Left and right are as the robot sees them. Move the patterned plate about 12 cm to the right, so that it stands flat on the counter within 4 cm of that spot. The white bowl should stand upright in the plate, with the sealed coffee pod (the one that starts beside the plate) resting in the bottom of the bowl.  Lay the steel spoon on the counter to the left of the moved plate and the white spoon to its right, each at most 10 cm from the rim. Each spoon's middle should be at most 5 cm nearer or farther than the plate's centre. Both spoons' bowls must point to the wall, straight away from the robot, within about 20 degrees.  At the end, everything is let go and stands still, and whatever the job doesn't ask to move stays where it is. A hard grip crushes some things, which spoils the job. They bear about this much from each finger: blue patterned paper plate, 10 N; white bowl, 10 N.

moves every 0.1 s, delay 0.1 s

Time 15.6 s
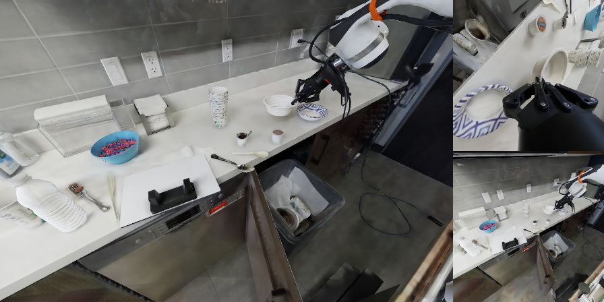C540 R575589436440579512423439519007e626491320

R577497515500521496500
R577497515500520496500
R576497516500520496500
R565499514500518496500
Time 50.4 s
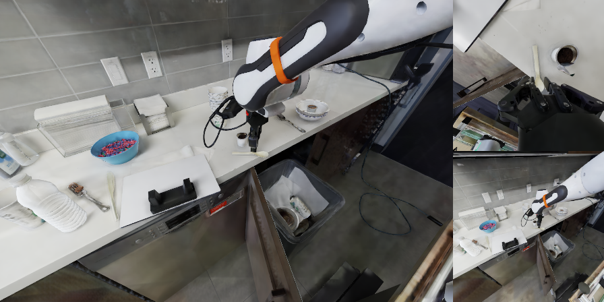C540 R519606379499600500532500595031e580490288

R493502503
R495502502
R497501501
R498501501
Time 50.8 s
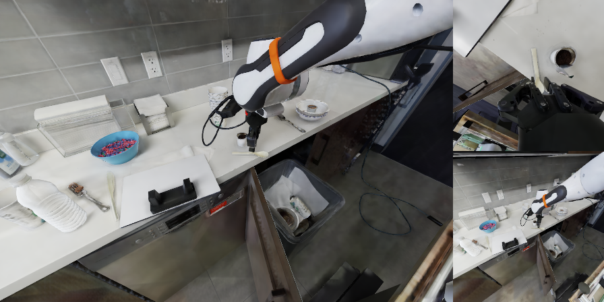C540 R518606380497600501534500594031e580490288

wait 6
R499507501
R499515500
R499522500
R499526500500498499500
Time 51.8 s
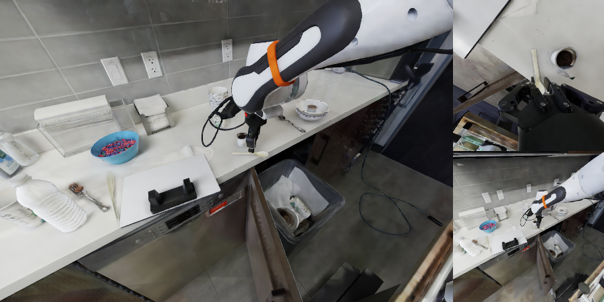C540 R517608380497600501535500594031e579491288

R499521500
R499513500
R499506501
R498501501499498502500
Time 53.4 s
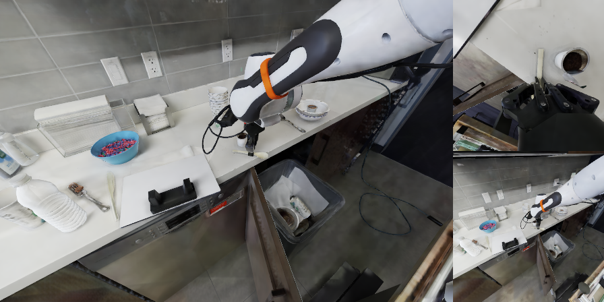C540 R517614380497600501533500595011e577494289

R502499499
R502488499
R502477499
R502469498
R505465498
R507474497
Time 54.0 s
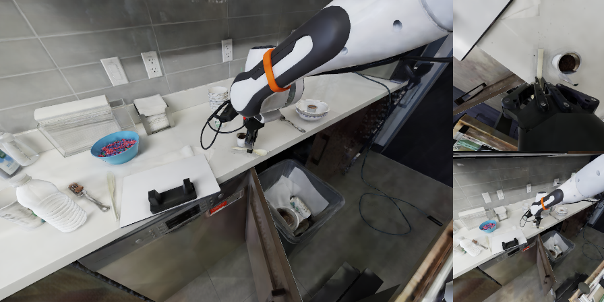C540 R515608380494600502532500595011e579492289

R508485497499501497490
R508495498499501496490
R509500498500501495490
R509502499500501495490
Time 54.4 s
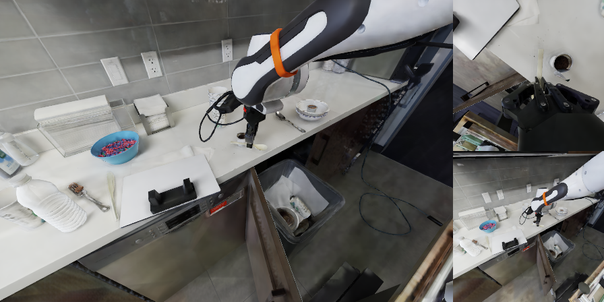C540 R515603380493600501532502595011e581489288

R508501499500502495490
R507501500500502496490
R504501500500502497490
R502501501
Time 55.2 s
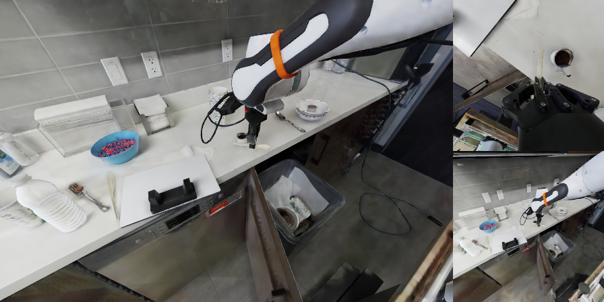C540 R518603379497600500533501594011e581489287

R498501502
R498500502
R498499502
R498499502
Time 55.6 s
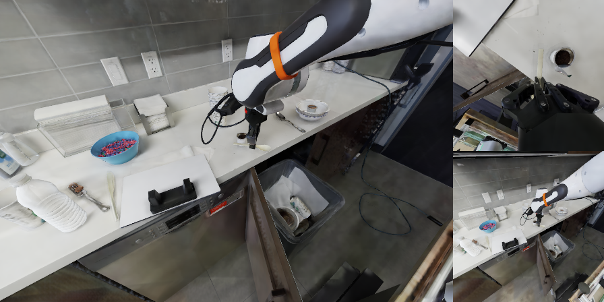C540 R518604379497600500533500594011e580490287

R498499502
hold
hold
hold
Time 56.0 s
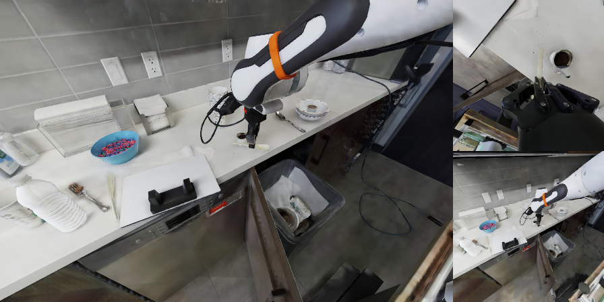C540 R517604380497600501533500594011e580490287

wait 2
R501485500500493500490
R502471501501487500490
R514455510502475499490
R526444517502466500490
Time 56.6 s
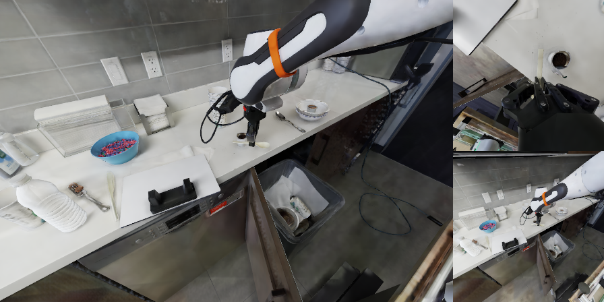C540 R517599382500600502525498597011e582489288

R545453529501461500490
R560466539500459500490
R570482546500459500490
R573493549501459499490
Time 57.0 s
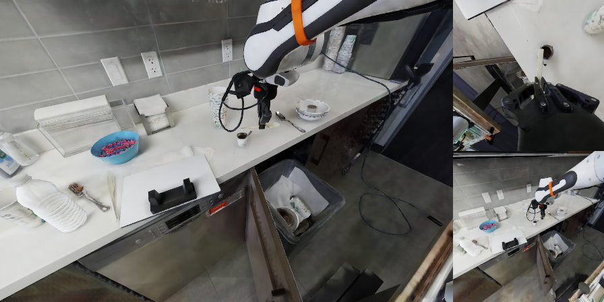C540 R532587394500600505488495599011e588485291

R571498548501459499490
R567500546501459499490
R563500547502459499490
R561499550502459500490
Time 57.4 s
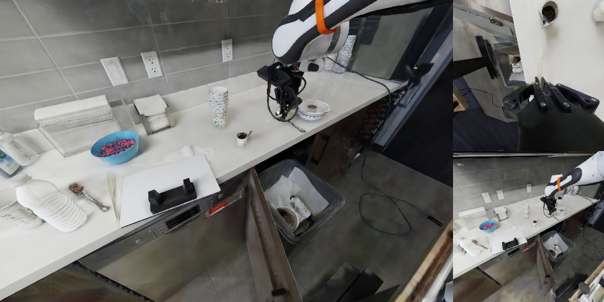C540 R556587410501600505453496588011e594485298

R561500553503459499490
R561502556503460499490
R560503557503460499490
R559504558502460500490e521521542
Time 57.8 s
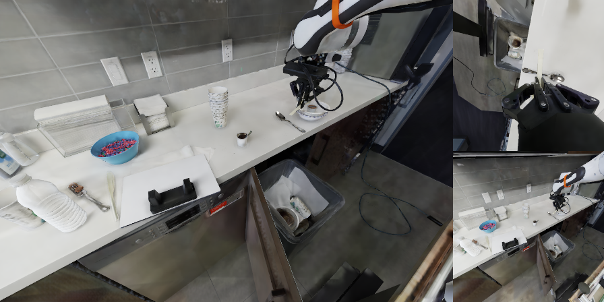C540 R578586426501600508423496564011e600488307

R558505559502460500490e523525545
R558505560501460501490
R559504561502460500490
R557504562502460501490
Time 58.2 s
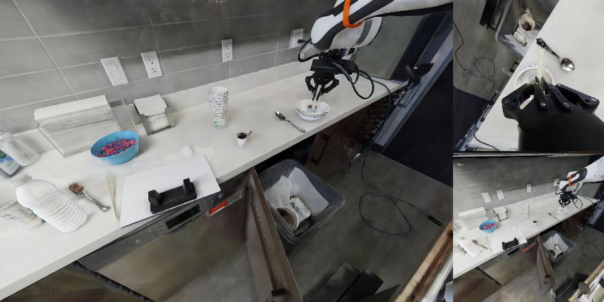C540 R599586442500600510405497532011e607494319

R556504563502460501490
R556504564502459501490
R552511562503459501490
R548518561503459501490
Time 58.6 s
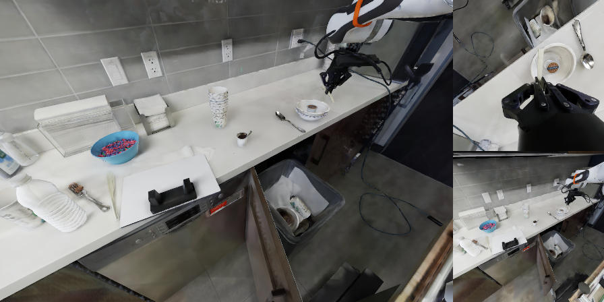C540 R620586457498600510400499495011e616505331

R530540548504460501490
R514558537504461501490
R499560525504468501490
R491554518504474502490
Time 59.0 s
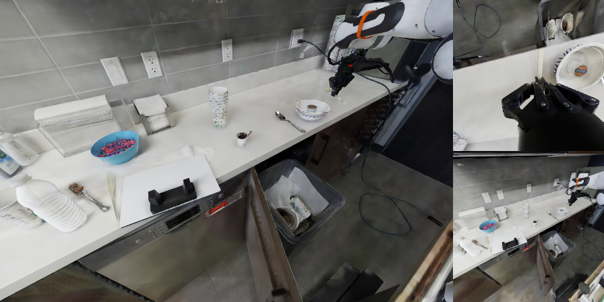C540 R630600465496600508408500461011e624520340

R489538516505483502490
R491526514505489503490
R493512513505493503490
R495504512505495503490
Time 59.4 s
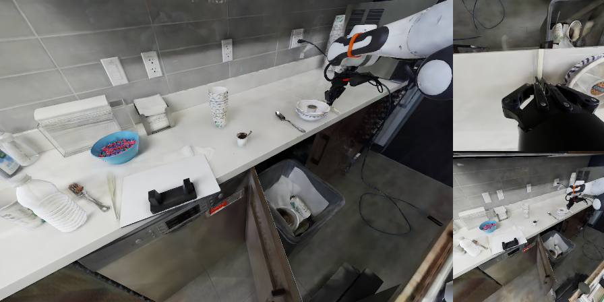C540 R629611466496600507413500450011e624527343

R495500512505496504490
R495499511505497504490
R495499511505497504490
R495500510505497504490
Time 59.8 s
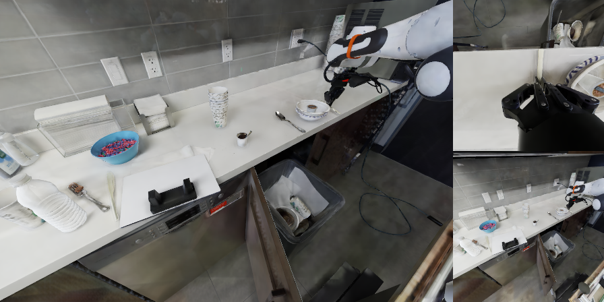C540 R629610467495599509414501449011e625528343

R496501507503497503490
R498502504502498502490
R499502501
hold
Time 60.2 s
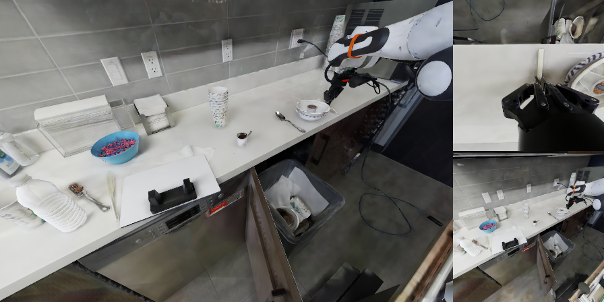C540 R628611469492599512415500447011e625528343

hold
hold
hold
hold
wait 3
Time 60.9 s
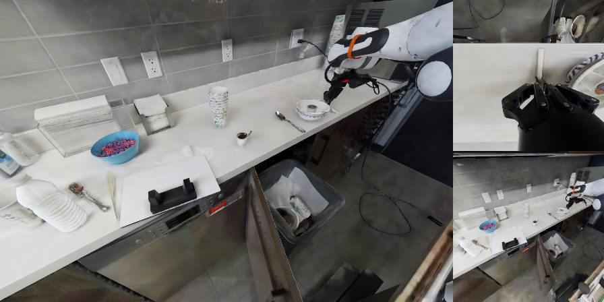C540 R628611469492599512415500447011e625528343

R499498499
R499498499
R499498499
R500498499500500500515
R500498499500500500515
R501498499500501500515
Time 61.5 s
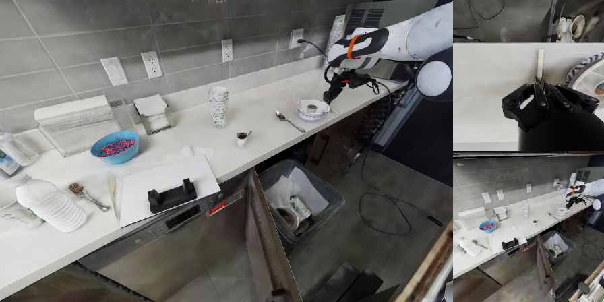C540 R628611469492599512415500447018e625528343

R501498499499501500507
hold
hold
hold
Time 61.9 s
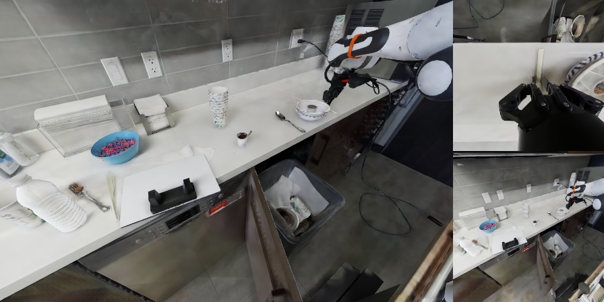C540 R628611469492599512415500447025e625528343

hold
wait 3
R501486500
R500472501
R500451501
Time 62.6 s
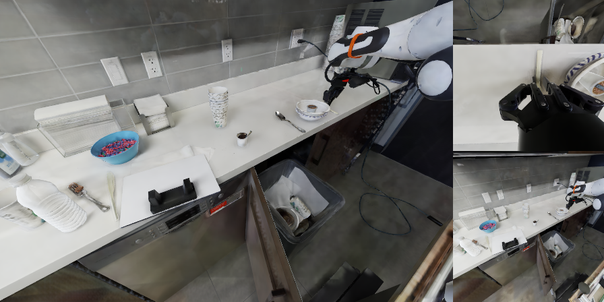C540 R628609469492599511415499448025e625526343

R501435500
R507428491
R514428482
R516443478500500499540
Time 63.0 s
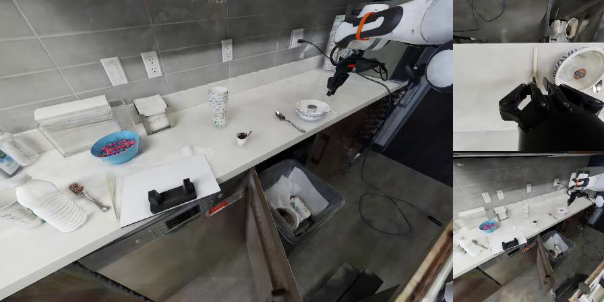C540 R628589468491599512415499448025e626520340

R516458474500499498540
R511480478499498498540
R507495483498497497540
R503505489499497497540
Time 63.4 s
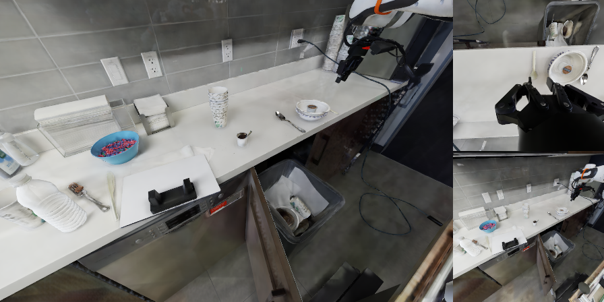C540 R632576464490599513414498450053e627511336

R502508493499497497535
R503507495500497497526
R503504497500497496518
R503501499501497497510
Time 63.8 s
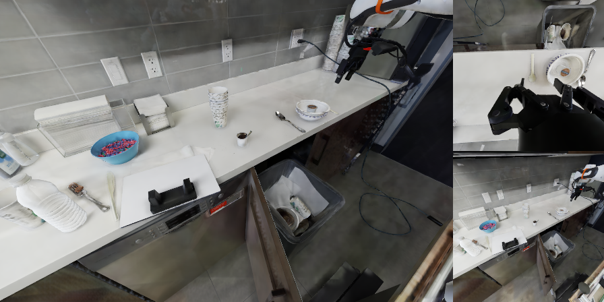C540 R632578462491599511414498449086e626509335

R502500501501498498500
hold
hold
hold
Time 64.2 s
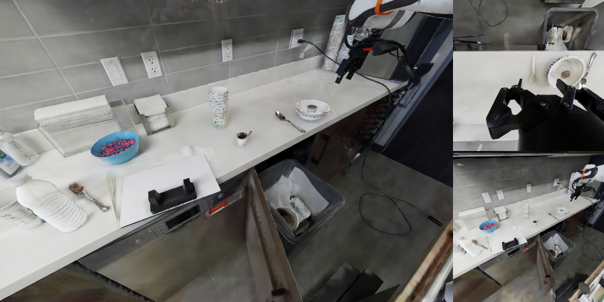C540 R632578462493599511415500447087e626509335

hold
hold
hold
hold
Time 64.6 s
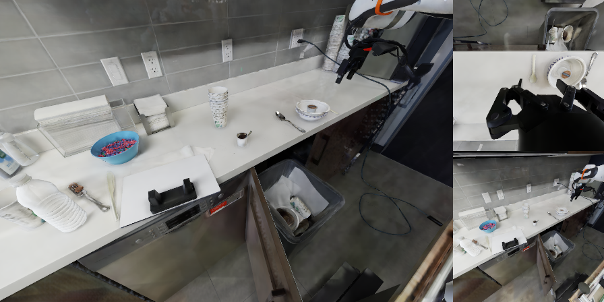C540 R632578462493599511415500447087e626508335

hold
hold
hold
hold
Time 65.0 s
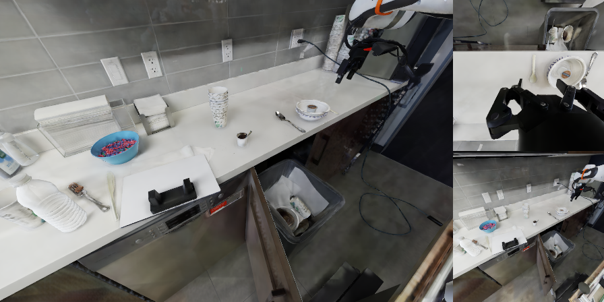C540 R632578462493599511415500447087e626508335

hold
hold
hold
hold
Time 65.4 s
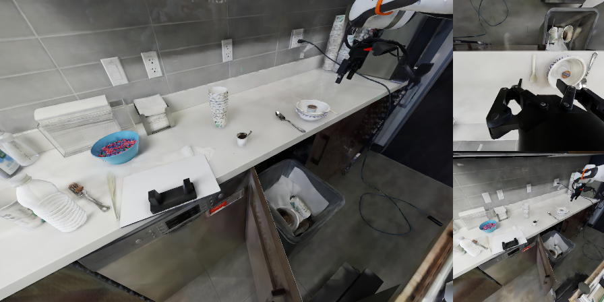C540 R632578462493599511415500447087e626508335

done
